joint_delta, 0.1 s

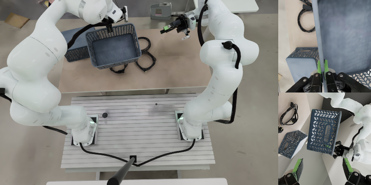R joints 0 19 -7 -101 71 69 116, 526 -194 276, -36 93 -11, -51 -10 85, 82. L joints 0 -10 -30 -104 7 107 48, 503 139 328, 26 6 -96, -94 -21 -27, 7. Camera -189 -27 988, 37 0 -93, -4 -100 -2

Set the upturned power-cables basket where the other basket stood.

R494502501484529499510501 L489542472566542469449493
